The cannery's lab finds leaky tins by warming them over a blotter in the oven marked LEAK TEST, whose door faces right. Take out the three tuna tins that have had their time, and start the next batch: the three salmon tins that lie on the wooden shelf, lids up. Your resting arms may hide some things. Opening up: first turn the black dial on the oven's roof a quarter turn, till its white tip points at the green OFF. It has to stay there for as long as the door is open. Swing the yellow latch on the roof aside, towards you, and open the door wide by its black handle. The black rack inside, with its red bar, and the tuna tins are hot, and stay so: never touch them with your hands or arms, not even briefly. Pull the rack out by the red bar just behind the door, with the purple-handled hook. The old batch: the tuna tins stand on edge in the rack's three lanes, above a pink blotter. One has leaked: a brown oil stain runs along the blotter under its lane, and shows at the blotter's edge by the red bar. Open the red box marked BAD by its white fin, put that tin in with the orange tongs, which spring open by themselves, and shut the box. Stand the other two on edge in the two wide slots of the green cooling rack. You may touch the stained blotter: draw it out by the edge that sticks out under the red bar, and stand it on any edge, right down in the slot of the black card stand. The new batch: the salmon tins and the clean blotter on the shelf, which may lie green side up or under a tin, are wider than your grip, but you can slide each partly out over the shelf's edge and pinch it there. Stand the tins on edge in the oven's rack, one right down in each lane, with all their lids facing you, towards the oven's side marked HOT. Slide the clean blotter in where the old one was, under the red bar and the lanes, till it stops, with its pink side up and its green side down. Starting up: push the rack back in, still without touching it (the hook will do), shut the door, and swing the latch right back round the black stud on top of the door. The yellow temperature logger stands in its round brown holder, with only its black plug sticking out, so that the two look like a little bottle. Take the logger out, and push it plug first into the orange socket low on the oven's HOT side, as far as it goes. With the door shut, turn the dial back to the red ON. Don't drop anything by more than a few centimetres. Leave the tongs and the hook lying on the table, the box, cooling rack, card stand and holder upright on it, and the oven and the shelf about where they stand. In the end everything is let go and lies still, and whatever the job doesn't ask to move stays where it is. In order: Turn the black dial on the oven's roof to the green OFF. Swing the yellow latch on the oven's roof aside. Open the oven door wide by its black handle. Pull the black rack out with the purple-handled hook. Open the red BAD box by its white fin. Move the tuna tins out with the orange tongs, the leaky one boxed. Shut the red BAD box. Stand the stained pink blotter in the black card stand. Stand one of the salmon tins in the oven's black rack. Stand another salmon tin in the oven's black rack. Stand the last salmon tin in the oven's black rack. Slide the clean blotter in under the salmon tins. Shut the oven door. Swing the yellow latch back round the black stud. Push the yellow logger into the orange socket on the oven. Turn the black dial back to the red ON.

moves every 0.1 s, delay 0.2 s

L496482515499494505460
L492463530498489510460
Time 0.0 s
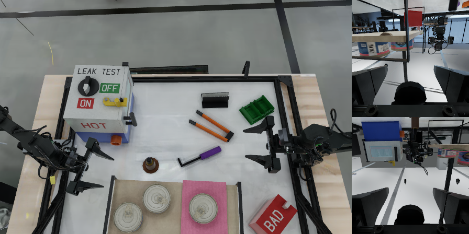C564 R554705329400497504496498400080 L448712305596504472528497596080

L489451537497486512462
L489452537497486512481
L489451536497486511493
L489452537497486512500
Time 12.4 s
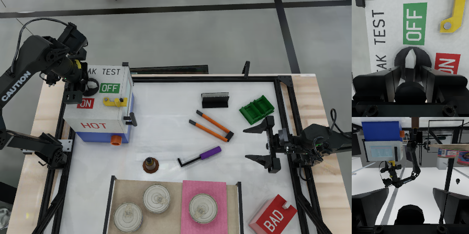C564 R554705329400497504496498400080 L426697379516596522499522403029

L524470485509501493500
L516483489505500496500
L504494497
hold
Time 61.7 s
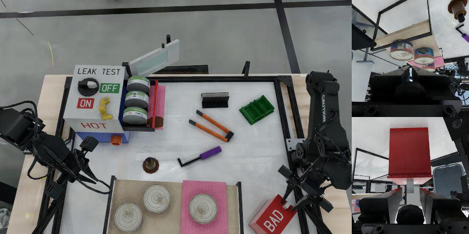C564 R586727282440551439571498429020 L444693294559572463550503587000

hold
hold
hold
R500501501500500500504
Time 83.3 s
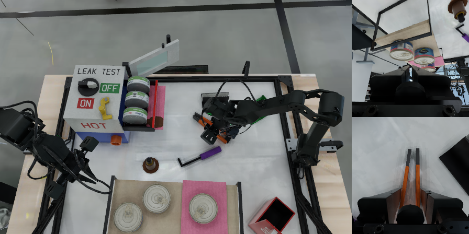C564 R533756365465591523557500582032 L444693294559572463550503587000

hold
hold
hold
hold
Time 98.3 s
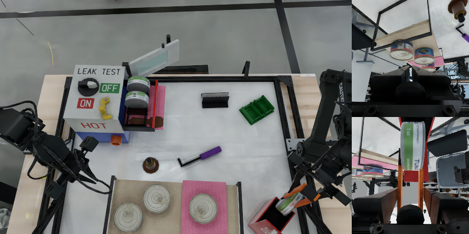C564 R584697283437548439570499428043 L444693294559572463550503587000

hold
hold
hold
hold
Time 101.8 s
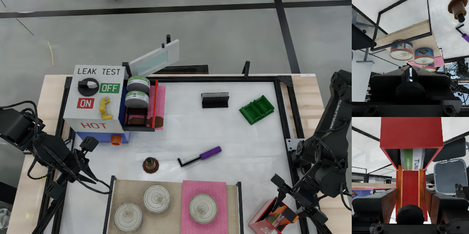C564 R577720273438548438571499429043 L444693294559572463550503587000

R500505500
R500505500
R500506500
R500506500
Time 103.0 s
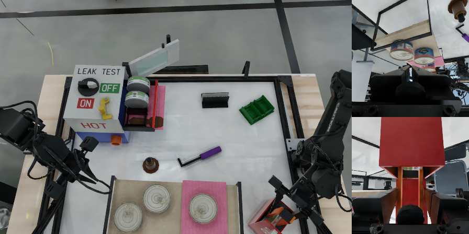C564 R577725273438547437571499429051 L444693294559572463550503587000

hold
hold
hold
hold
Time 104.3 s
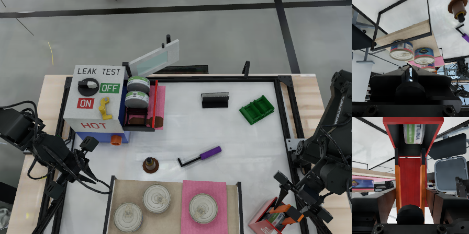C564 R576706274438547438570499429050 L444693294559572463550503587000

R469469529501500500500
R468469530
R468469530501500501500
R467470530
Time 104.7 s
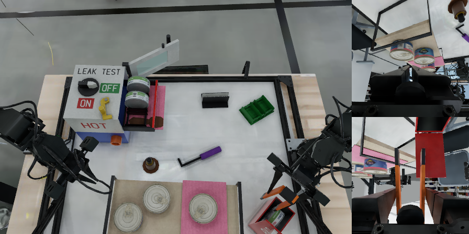C564 R564691285437546438569499428050 L444693294559572463550503587000

R467469530
R467470531501499501500
R468470530
R468470530
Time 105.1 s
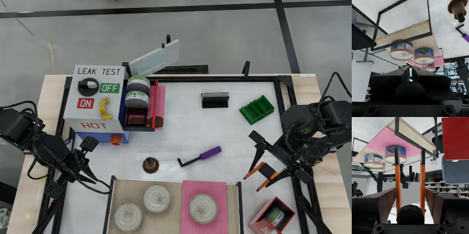C564 R550680297438548438570499428050 L444693294559572463550503587000

R467470530
R467469530
R481482517
R494494506
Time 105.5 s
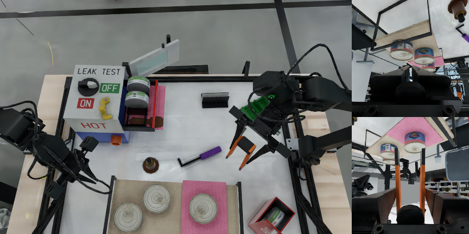C564 R537668310438548438570499429050 L444693294559572463550503587000

hold
hold
hold
hold
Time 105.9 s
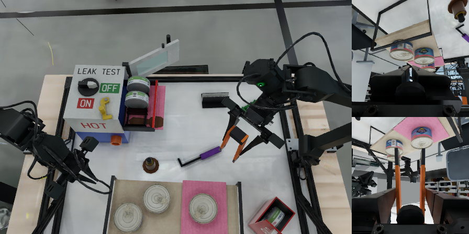C564 R535666311438548438571499429050 L444693294559572463550503587000

R494500503501502500500
R479501512501506500500
R458502526501512501500
R439503540501517501500
R426505552501521502500
R419508562500525503500
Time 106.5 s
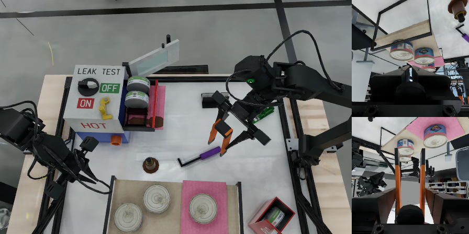C564 R520668320430549448560501420050 L444693294559572463550503587000

R417513570499527504500
R422516574498527505500
R430518574498526506500
R441519569497524506500
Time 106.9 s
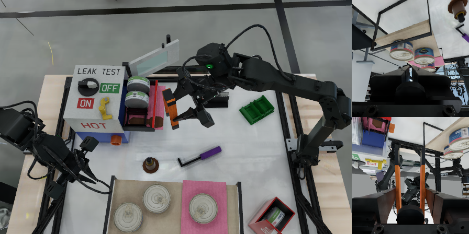C564 R488674347414545476527502404050 L444693294559572463550503587000

R454519560497520506500
R468515547498515505500
R482509529498509504500
R493503512499504502500
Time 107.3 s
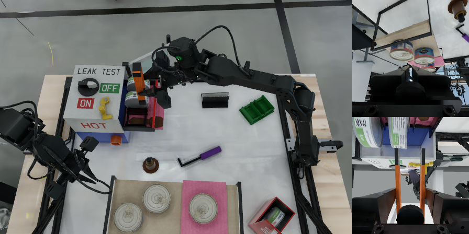C564 R468683372408538501499500400050 L444693294559572463550503587000

R499500502
hold
hold
hold
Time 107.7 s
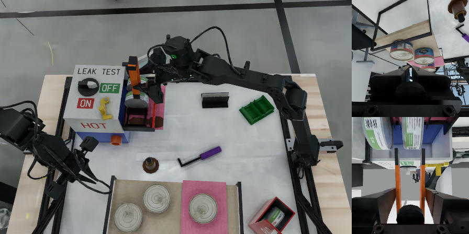C564 R467684375407537504495499400050 L444693294559572463550503587000

hold
R499504500
R497508500
R497510500500500499500
R498509500
R498508500
R498508500
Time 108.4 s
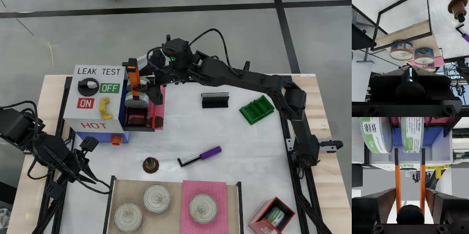C564 R466687375407538504495499400050 L444693294559572463550503587000

R497508500
R498507500
R498506500
R498505500
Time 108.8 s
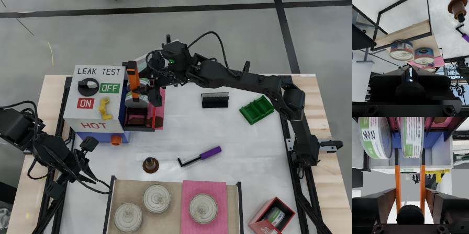C564 R465690375407538504496499400050 L444693294559572463550503587000

R499504500
R499505500
R498506499
R498506500
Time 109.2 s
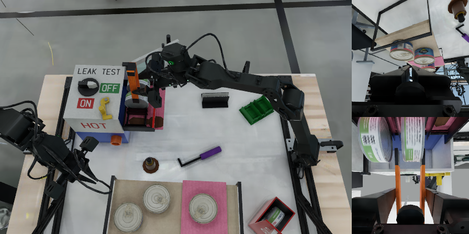C564 R465691375407538504496499400050 L444693294559572463550503587000

R499505501
R499506501
R499506501
R498506499
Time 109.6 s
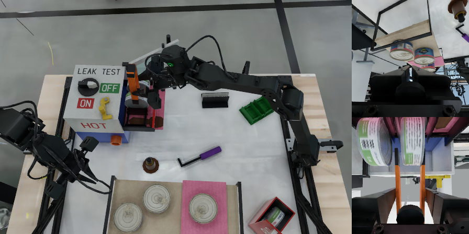C564 R464693375407538504496499400050 L444693294559572463550503587000

R498505499
R499504500500500500460
R500502500500500500460
R500501500500500499460
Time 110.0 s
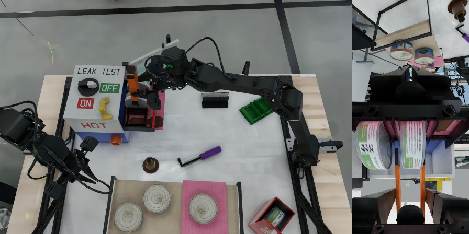C564 R464695375407538504496499400042 L444693294559572463550503587000

R500501501500500499460
R500500501500500500460
hold
hold
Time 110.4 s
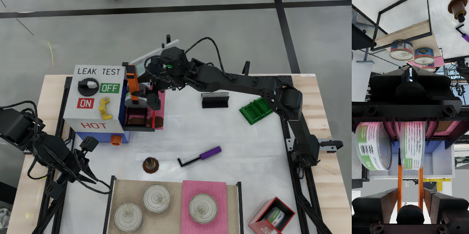C564 R464695375408538504496499400043 L444693294559572463550503587000

hold
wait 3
R508482499
R516464497500502500490
R525460492500508499490
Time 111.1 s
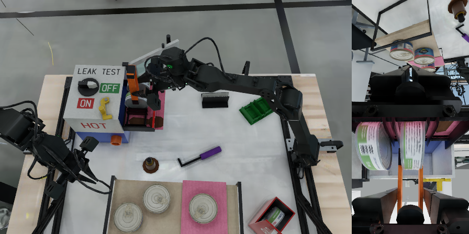C564 R464694375408539504495499400043 L444693294559572463550503587000

R529465487499514499490
R518482490499510499490
R506494497500504500490
hold
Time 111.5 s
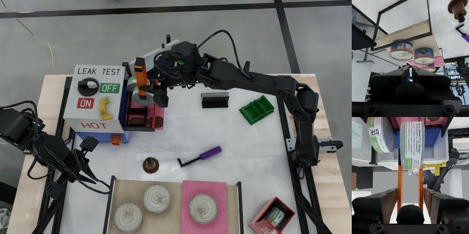C564 R474681371410540516482498402043 L444693294559572463550503587000

hold
R500497499
R500497499
R500497500
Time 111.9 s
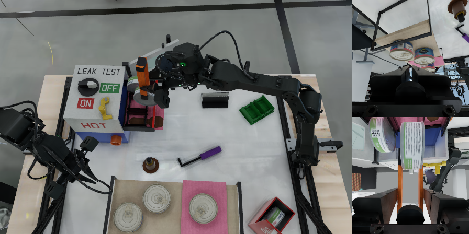C564 R474681371410540516482499402043 L444693294559572463550503587000

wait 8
R503500503
R512499510500502500490
R524497520500505499490
R537497529500507499490
R549498535500509499490
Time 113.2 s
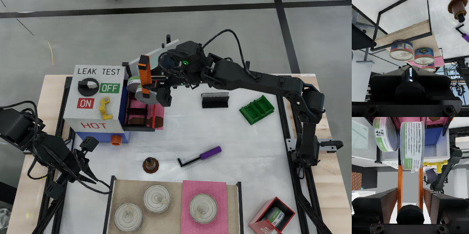C564 R478680375410540519479499402043 L444693294559572463550503587000

R561500537499511498490
R570502536499513498490
R578506533499514498490
R583512529499515498490
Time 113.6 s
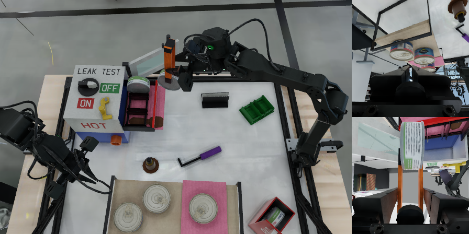C564 R502678390415542532465499406043 L444693294559572463550503587000

R586516522499516498490
R587522514499517498490
R585527507498517498490
R581532500498516498490
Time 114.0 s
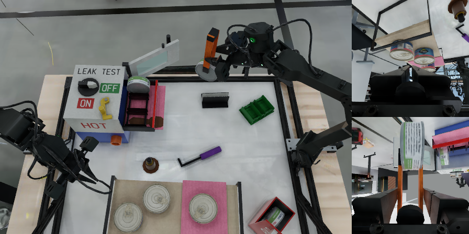C564 R537683399425544550445499417043 L444693294559572463550503587000

R575536495498516498490
R567539491498516498490
R559541488498515498490
R550540487498513498490
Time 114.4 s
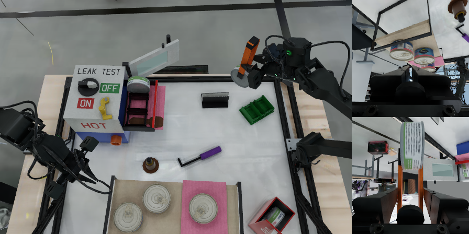C564 R568696398439546564427499431043 L444693294559572463550503587000

R543537487499512499490
R534534489499510499490
R526530491498508500490
R518522493499506500490
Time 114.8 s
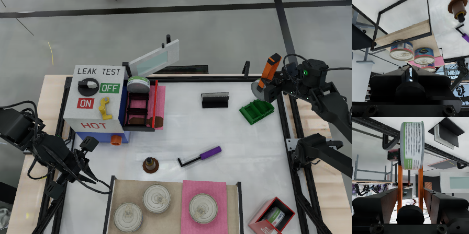C564 R586710393451548573417499445043 L444693294559572463550503587000

R510513495499503500490
R504506498
hold
hold
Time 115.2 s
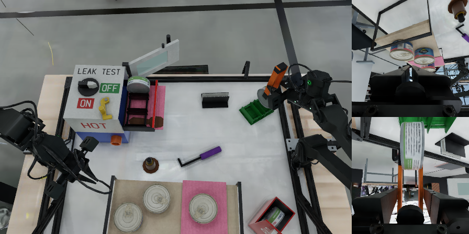C564 R591715391455549575414499449043 L444693294559572463550503587000

R499502499
hold
hold
hold
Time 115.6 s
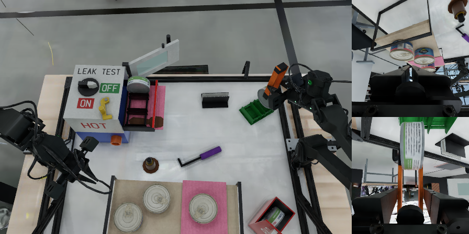C564 R590715391455549575414499449043 L444693294559572463550503587000

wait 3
R500504500
R501507500
R501509500
R500507500
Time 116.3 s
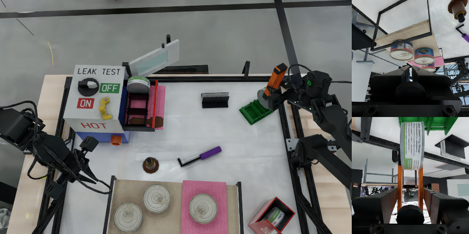C564 R590717391455549575414499449043 L444693294559572463550503587000

R500506500
R500505500
R500505500
R499504500
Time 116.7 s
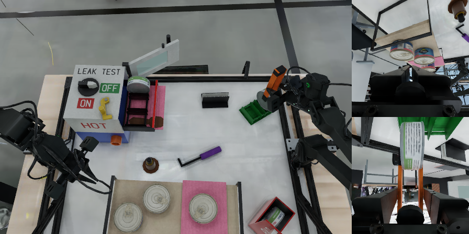C564 R591720390455549575414499449043 L444693294559572463550503587000

R500504500
R500505500
R500505501
R500505500
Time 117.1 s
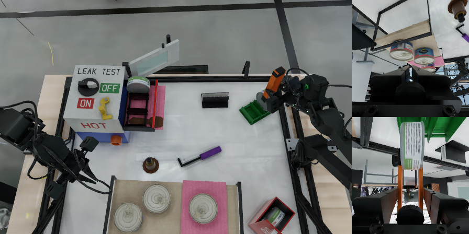C564 R591722390455549575414499449043 L444693294559572463550503587000

R500505500
R500505500
R500505500
R500506500
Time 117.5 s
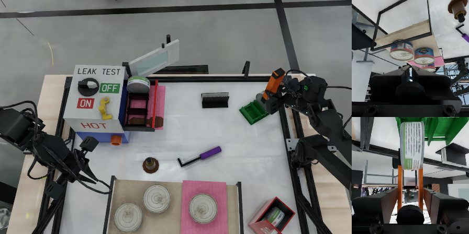C564 R591723390455549575414499449043 L444693294559572463550503587000

R500504500
R499501500500500500514
R499500500500500500507
R500500500500500500505
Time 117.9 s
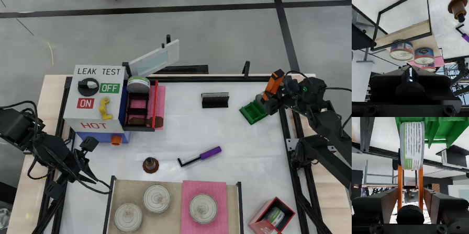C564 R591725390455549575414499449043 L444693294559572463550503587000

hold
hold
hold
hold
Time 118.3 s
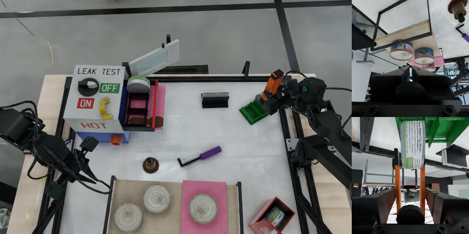C564 R591725391455549575414499449050 L444693294559572463550503587000

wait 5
R498478501500499500500
R496456502500498500500
R483452511502491501500
R470462519503484503500
R464468524503481503500
R464469524503481503500
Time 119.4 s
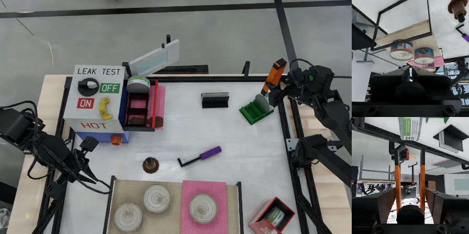C564 R584708395446546570420499439050 L444693294559572463550503587000

R463469524504481503500
R463469524503480504500
R463469524503480504500
R464469523503481503500
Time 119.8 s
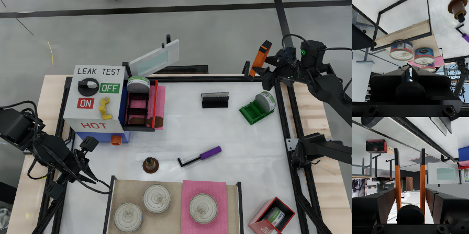C564 R569696405427541555439497421050 L444693294559572463550503587000

R464470523503481503500
R464470523503481503500
R478482514502488502500
R493495505501496500500
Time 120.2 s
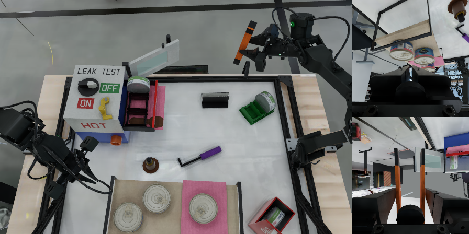C564 R555684415413535534463498407050 L444693294559572463550503587000

hold
hold
hold
hold
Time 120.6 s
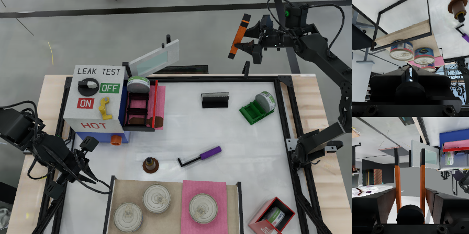C564 R553683416412534531466499406050 L444693294559572463550503587000

R494499501500499500500
R478496503500497500500
R456494505500495500500
R435493503501493501500
R417493497501491501500
R403494488501490502500
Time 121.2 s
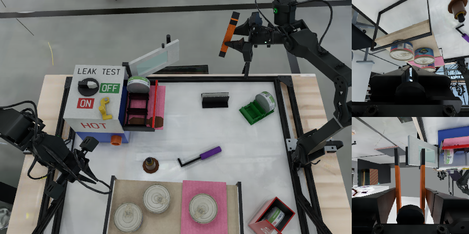C564 R537682417410534526472499404050 L444693294559572463550503587000

R396497475501490503500
R396499462500490504500
R404502454500491503500
R419504451499492503500
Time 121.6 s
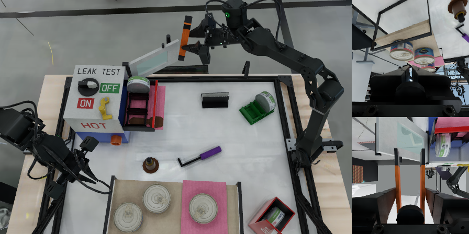C564 R496681408406531513486500401050 L444693294559572463550503587000

R439505457499494503500
R464503473500496502500
R486501489
R498499499
